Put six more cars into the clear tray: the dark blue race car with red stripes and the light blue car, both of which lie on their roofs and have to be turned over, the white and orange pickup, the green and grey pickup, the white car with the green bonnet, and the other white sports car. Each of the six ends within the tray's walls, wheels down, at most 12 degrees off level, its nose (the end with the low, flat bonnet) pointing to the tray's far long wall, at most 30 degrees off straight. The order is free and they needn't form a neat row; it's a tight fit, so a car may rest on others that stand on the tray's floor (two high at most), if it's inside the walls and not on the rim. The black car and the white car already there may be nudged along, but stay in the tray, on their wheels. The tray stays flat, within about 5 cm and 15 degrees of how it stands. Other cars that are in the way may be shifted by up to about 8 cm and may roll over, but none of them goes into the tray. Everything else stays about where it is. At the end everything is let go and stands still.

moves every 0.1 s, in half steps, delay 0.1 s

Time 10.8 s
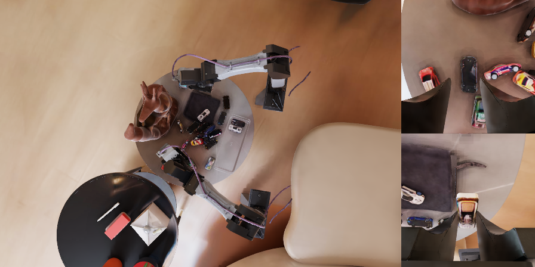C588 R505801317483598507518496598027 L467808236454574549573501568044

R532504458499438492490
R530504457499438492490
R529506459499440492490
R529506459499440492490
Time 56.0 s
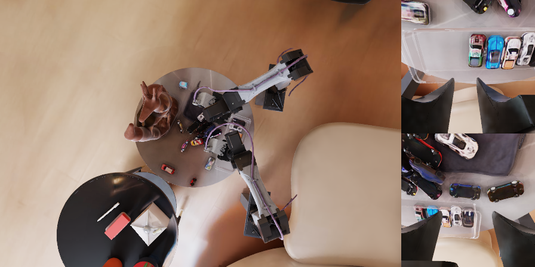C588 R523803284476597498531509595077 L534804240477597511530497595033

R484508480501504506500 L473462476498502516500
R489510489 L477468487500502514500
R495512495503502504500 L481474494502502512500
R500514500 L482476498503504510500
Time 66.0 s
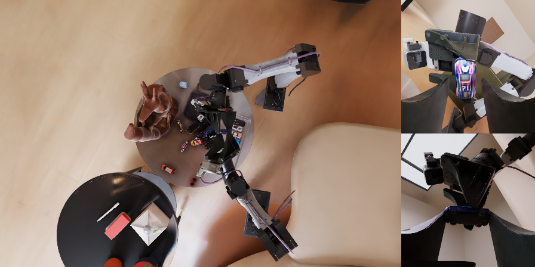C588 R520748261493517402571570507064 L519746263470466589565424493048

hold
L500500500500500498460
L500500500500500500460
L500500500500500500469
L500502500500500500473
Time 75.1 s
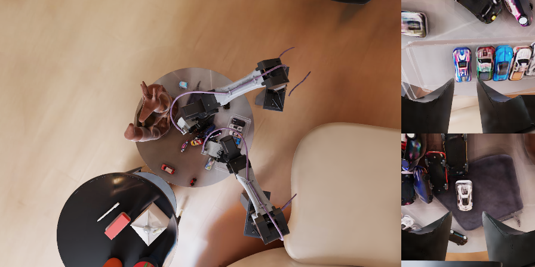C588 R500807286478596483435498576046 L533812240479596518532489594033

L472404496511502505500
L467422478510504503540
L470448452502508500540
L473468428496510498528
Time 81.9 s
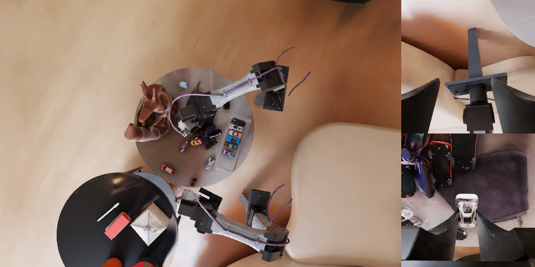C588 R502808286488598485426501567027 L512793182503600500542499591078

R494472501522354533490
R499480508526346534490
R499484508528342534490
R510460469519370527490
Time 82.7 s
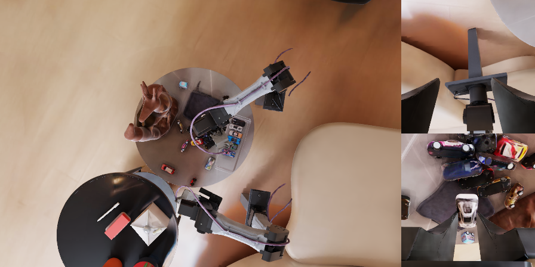C588 R505800272490598482416482449027 L512793182503600500542499591078

R527480431500464500490
R531490429501466496490
R533492434501468496490
R531492429501468496490
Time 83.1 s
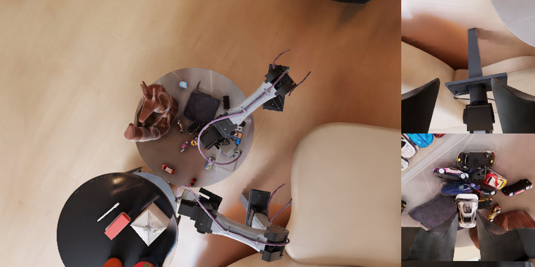C588 R511799260496598482427485433027 L512793182503600500542499591078

R533490428501466496490
R531492431501470496490
R533494430501468494490
R533494428501468494490
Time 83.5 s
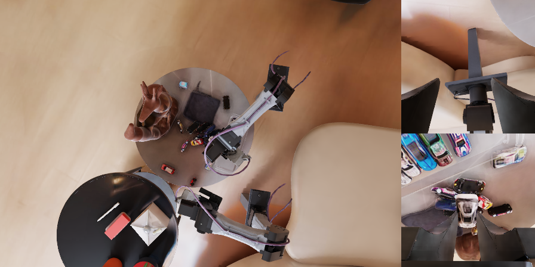C588 R516798250502599483438488423027 L512793182503600500542499591078

R531496431499468496490
R533500430499468496490
R535502428501466494490
R530502435501470496490
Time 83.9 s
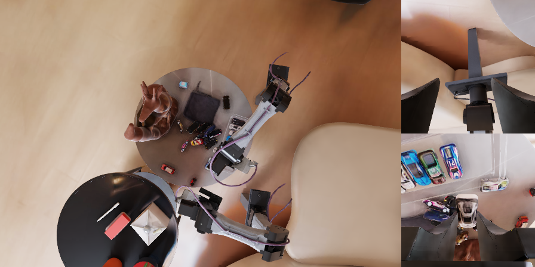C588 R522798237509599486454492412027 L512793182503600500542499591078

R525512443499474496490
R516516454498480498490
R511518461498484500490
R509514475498488500490
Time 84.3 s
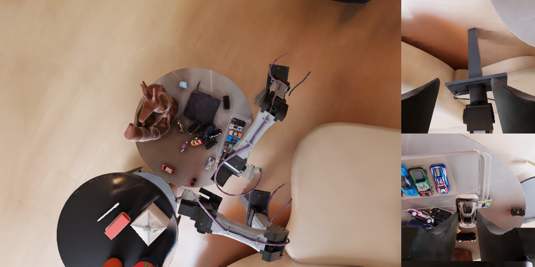C588 R525801229513598487464492407027 L512793182503600500542499591078

R507514489500492498490
R504512499
R504516502
R505520505502500498490
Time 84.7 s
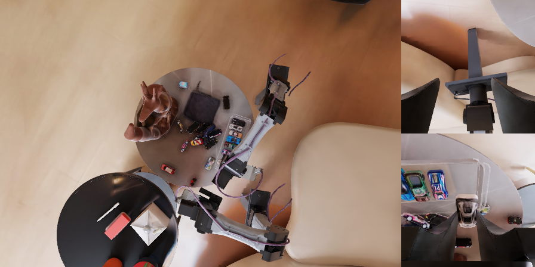C588 R527803227514598488468493406027 L512793182503600500542499591078

R511524511504500497490
R512528516507500495490
R512530518507500495490
R510526513506500497490
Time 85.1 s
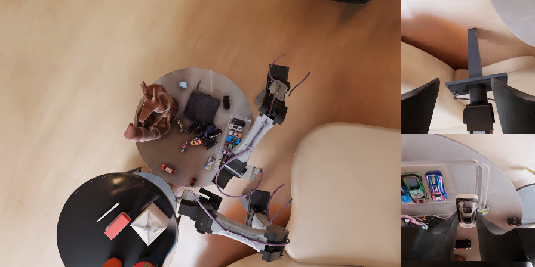C588 R527805227514598487468493406027 L512793182503600500542499591078

R510522513506500497490
R509518511
R509518511504500497490
R509516511
R509516511504500497490
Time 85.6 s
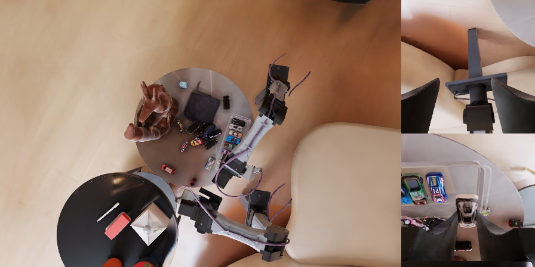C588 R527806227515598488468493406027 L512793182503600500542499591078

R507512509
R503506504
hold
hold
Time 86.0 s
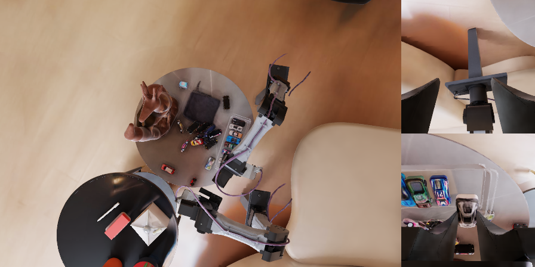C588 R528808228516598490468495405027 L512793182503600500542499591078

hold
R504520499502500496490
R510540497505500491490
R508556499507500489490
R508560499509500491490
R504546499507500495490
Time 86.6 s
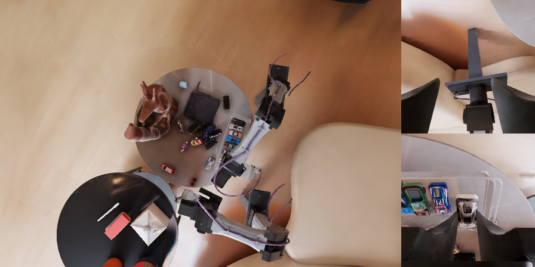C588 R529814228520598493468499405027 L512793182503600500542499591078

R502534500
R505520509506500497490
R508512517511500495490
R505508521512500498490
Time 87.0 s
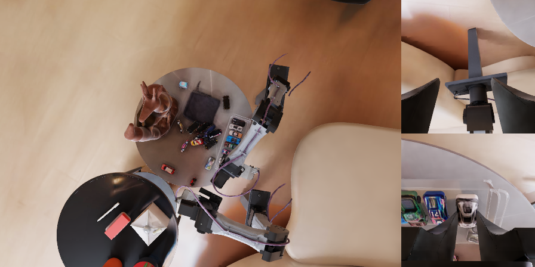C588 R529820229522597496468503405027 L512793182503600500542499591078

R501504522512500500490
R498500516508500501490
R498500512508500501490
R499500510506500501514
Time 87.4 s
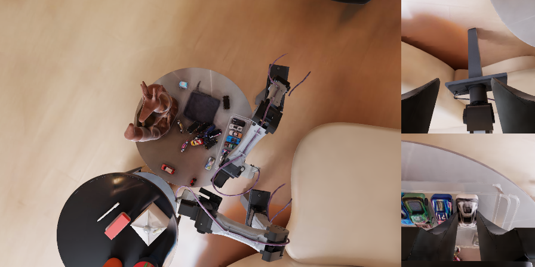C588 R531820231524597499468507406027 L512793182503600500542499591078

R495500507506500503507
R495500507504500502505
R495500507
R495500507
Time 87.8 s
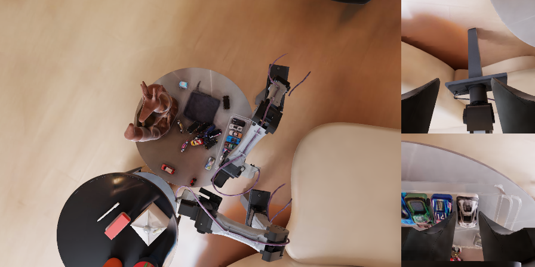C588 R531820231524597499468507406034 L512793182503600500542499591078

R495500507
R495500505
R496500503
hold
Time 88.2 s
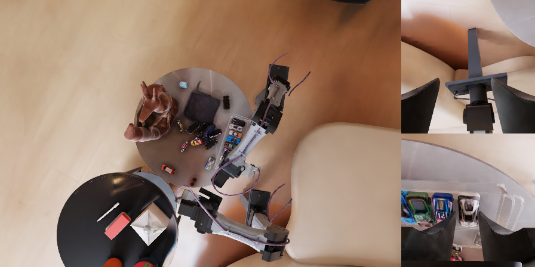C588 R531820232524597501468508406034 L512793182503600500542499591078

R496484499498500502500
R497468496496500503500
R495454495491500505500
R493440491487500508500
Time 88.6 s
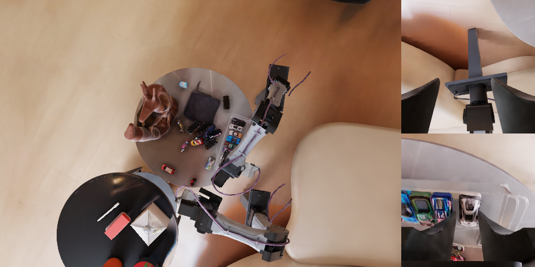C588 R531820233524597502468510406034 L512793182503600500542499591078

R493420489485500510500
R493400491480500512500
R482410464476500517500
R475430442473500521500
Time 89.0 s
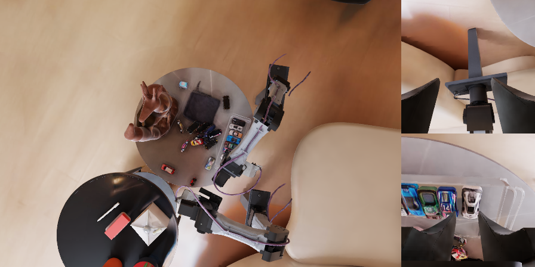C588 R531815233522597500468508406034 L512793182503600500542499591078

R472450434475500521500
R476458436477502519500
R485474458486502512467
R493488479493502505467
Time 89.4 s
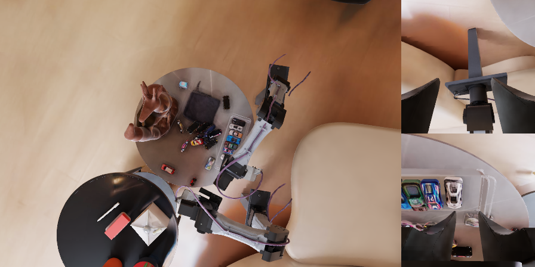C588 R529810226515599493469498405025 L512793182503600500542499591078

R495498489496502503485
R497502490
R499508494498502502500
R504512502
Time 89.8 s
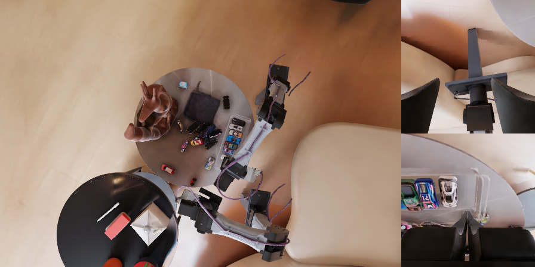C588 R528810225513599491469496405000 L512793182503600500542499591078

R505516505502502498500
R505514505
R504508501
R504506499
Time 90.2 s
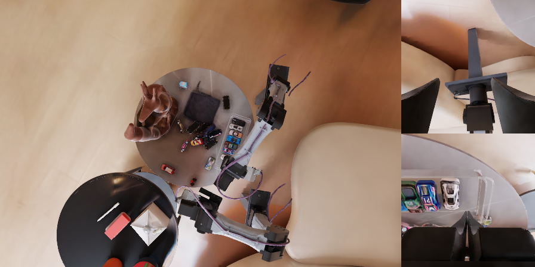C588 R528812226514599493469497405000 L512793182503600500542499591078

R502504498
R502504496
R502502498
hold
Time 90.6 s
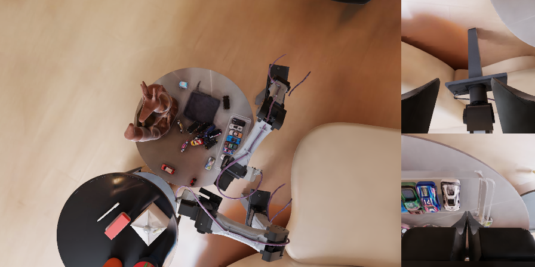C588 R528812226514599492468497405000 L512793182503600500542499591078

hold
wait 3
R508502503501502494500
R515504506501504490500
R510516501503504492500
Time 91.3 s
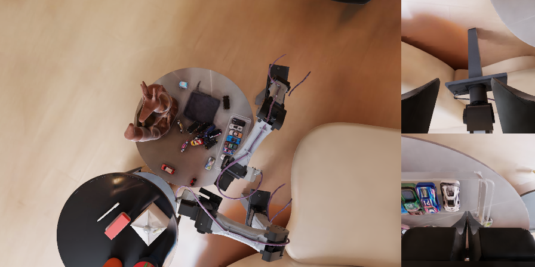C588 R529812226514599492468497405000 L512793182503600500542499591078

R502530498503502494500
R502540498505500495500
R502542498505500495500
R502534498505500495500
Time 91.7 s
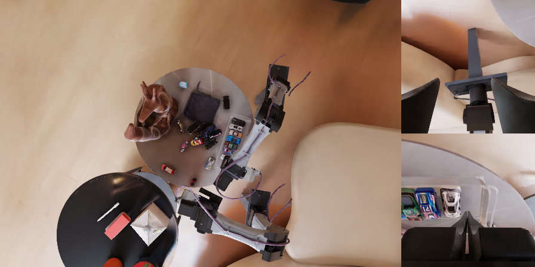C588 R529817226516599495467500406000 L512793182503600500542499591078

R502528498
R502516498
R501506496
R507500509504500497500
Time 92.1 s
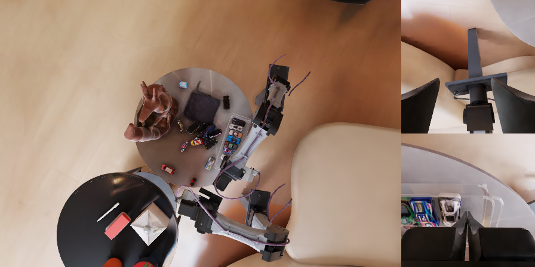C588 R529821227517598497467503406000 L512793182503600500542499591078

R512498520509500495500
R511498522511500495500
R511498524511500495500
R506496517508500497500
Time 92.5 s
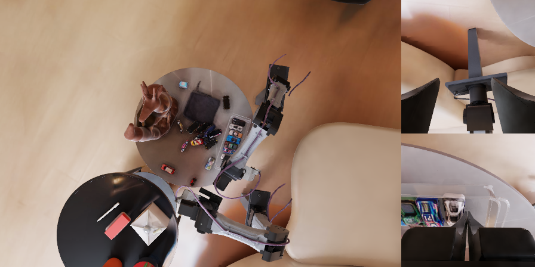C588 R530821228519598500467506406000 L512793182503600500542499591078

R500496512
R499498508
R497498506
R492484497498500504500
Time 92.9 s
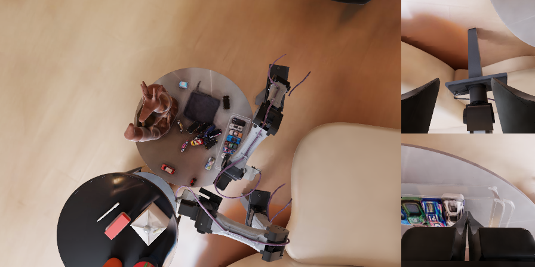C588 R531821230520598502467508406000 L512793182503600500542499591078

R489472489491500507500
R492456485487500506500
R496440483483500506500
R495420489483500508500
R493402491480500512500
R492386497480506512500
R490380503483510510500
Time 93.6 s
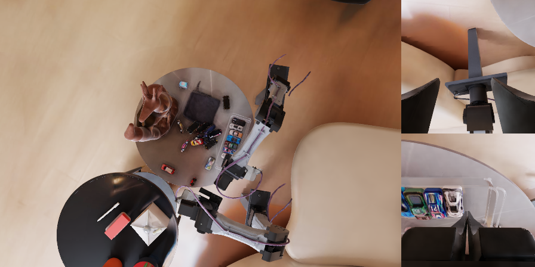C588 R531814229517598497466503406000 L512793182503600500542499591078

R488392502483512508500
R485416510483518508500 L494502530
R489436527483524506500 L487502559502502502500
R496452546488530502500 L482504582
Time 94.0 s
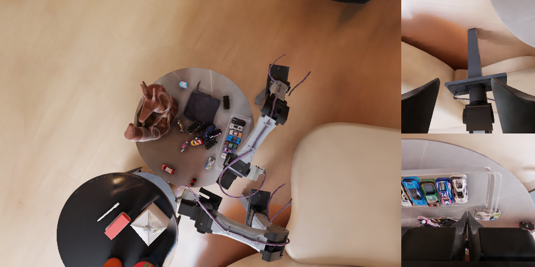C588 R532804231515599494462500407000 L512793183502600500543499590078

R495464542490526499500 L484508566
R494466544490528499500 L485514569
R496466546488532498500 L484516577500496500500
R499460554486536498500 L482518593
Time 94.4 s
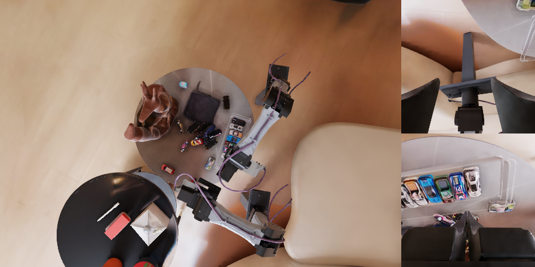C588 R532802239514599492451500413000 L510793194502600501545499590078

R495460536486528500500 L488516567
R497460536486528498500 L488520565
R499466540486532498500 L486522575500496500500
R499466552486536498500 L484528593
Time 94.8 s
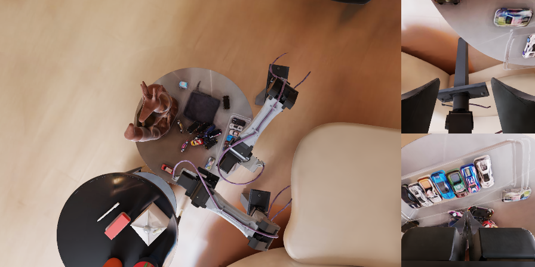C588 R532800247513598488438499422000 L508795206501600501545499589078

R497466536486528498500 L491524567
R499466536486528498500 L492526565500496498500
R501470542486532498500 L489528571
R502470551486534498500 L487534583500500498500
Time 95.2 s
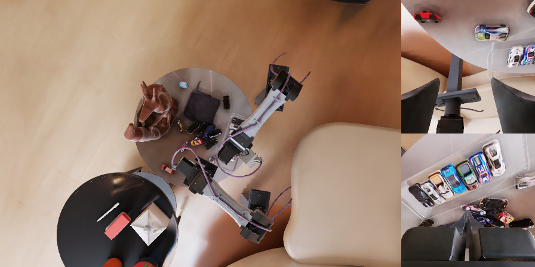C588 R533798254512598485428498430000 L506797215501600501545499589078

R500468534486526500500 L494532562
R502472532488526498500 L496534548
R502480534488526497500 L497534540
R501482538491526495500 L499536540
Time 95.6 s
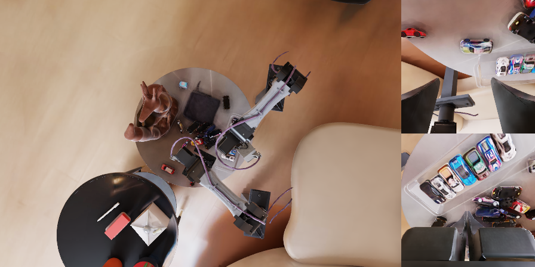C588 R533797262511598482419498442000 L505801224501600501546499589078

R500480532490524497500 L502536534
R503480525490520499500 L500532530
R502482516490514499500 L501526524
R499482508490510501500 L504524519
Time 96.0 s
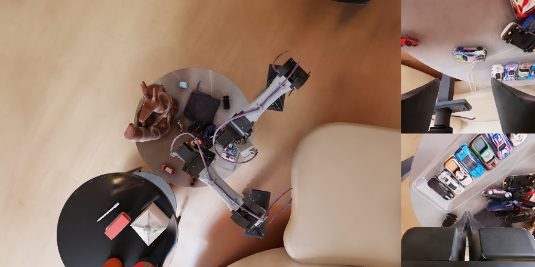C588 R534797267511598481413500450000 L505804227501600501546499589078

R498482502490506501500 L506526513
R498482500490506501500 L509532507497500496500
R498480500490504503500 L514536502495502493500
R498480500490504503500 L518538498495502493500
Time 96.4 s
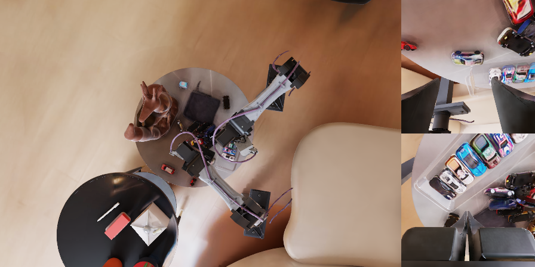C588 R534797267511598481413500451000 L504804229500600502545498589078

R498484498492504501500 L518538498493502493500
R498492498494502499500 L521534497493502491500
L518530498495502493500
L518530498495500493500
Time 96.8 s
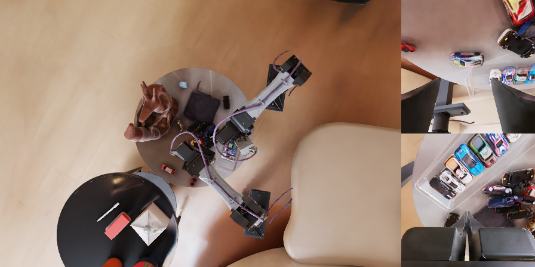C588 R534795267510597477412498453000 L504806229500600502545498589078

L518530498493500493500
L516528500495500493500
L514524500495500493500
L508516497
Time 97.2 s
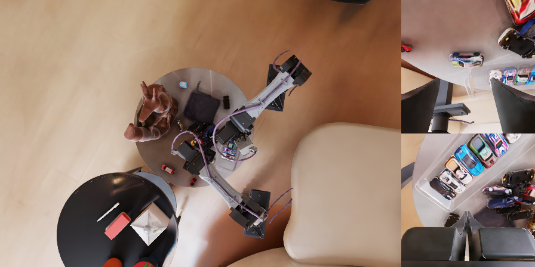C588 R534795267510597477412498453000 L505808229501600501546499589078

L504508499
hold
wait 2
L502524500
L506548501
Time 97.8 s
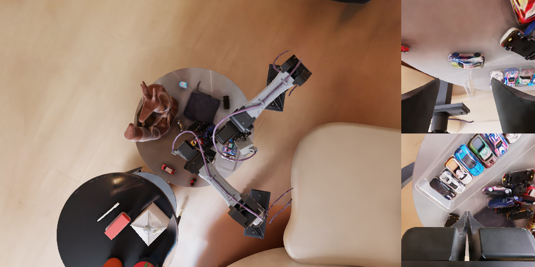C588 R534795267510597477412498453000 L506810229502600500545499589078

L511552495
L513544494
L507528495
L504522497
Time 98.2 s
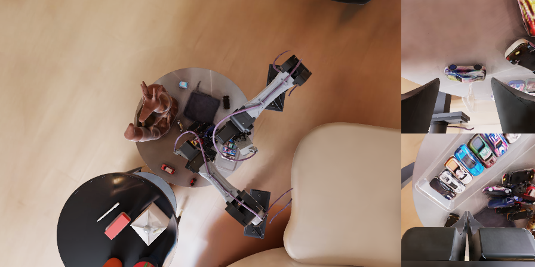C588 R534795267510597477412498453000 L507818228503600499546499589078

L504520497
L504520497
L504518499
L504516499
